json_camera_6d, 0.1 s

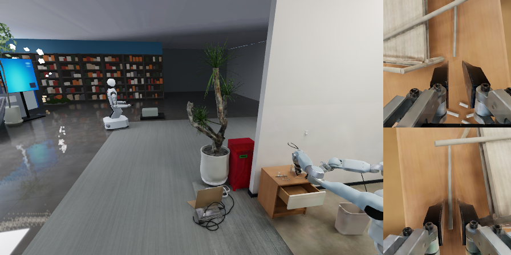R 1187 523 1892, -64 62 46, 2 -58 81, 16. L 1079 484 1867, 25 77 59, -1 61 -79, 16. Camera 1481, 0 -95 -32
{"right": {"position": [1.187, 0.523, 1.892], "rotation": [-0.768, -0.531, -0.358, 0.023, -0.581, 0.813], "gripper": 0.016}, "left": {"position": [1.079, 0.484, 1.867], "rotation": [0.968, -0.193, -0.161, -0.011, 0.608, -0.794], "gripper": 0.016}}

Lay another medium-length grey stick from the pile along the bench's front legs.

{"right": {"position": [1.187, 0.528, 1.893], "rotation": [-0.768, -0.531, -0.358, 0.022, -0.581, 0.814], "gripper": 0.000}, "left": {"position": [1.026, 0.487, 1.869], "rotation": [0.974, -0.185, -0.133, 0.019, 0.648, -0.761], "gripper": 0.016}}
